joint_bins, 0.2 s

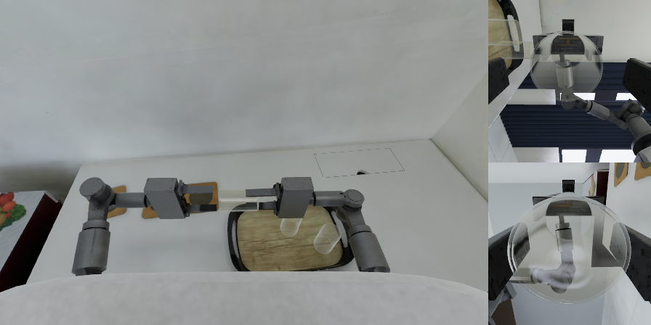R joints 118 -91 -87 -56 86 92 -6, 434 -23 260, 0 100 -1, 0 -1 -100, 65. L joints -101 -105 78 -89 -74 101 -7, 436 96 261, 1 -100 0, 1 0 100, 94. Torso joints 344. Base. Head 0 50. Camera 60 -2 871, 65 -1 -76, -1 -100 0

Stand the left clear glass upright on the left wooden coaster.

128 128 128 128 128 128 128 158 134 131 146 126 124 111 128 254 128 128 128 128 128 128
